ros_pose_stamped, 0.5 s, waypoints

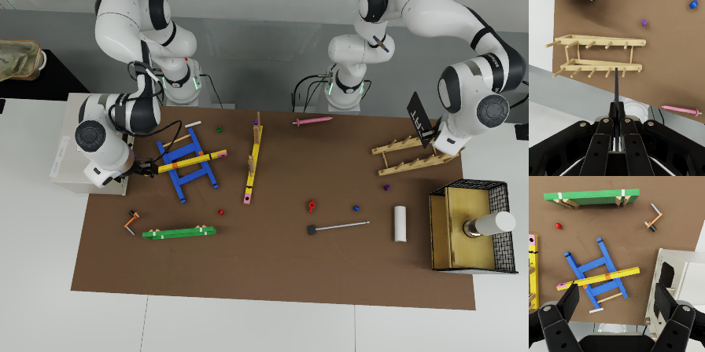R 585 -369 367, 1 -1 -100, 8 -100 1, 87. L 427 553 410, -23 7 -97, 27 -95 -14, 6. Camera 875 42 1449, -27 -1 -96, -4 100 0
right_pose: {position: {x: 0.5848, y: -0.3693, z: 0.3672}, orientation: {x: 0.999, y: 0.038, z: 0.002, w: 0.007}}
right_gripper: {position: 0.0873}
left_pose: {position: {x: 0.4273, y: 0.5529, z: 0.4097}, orientation: {x: -0.982, y: -0.146, z: 0.109, w: 0.053}}
left_gripper: {position: 0.0058}

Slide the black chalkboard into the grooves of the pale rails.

left_pose: {position: {x: 0.4391, y: 0.4244, z: 0.4478}, orientation: {x: -0.941, y: -0.197, z: -0.115, w: 0.248}}
left_gripper: {position: 0.0003}
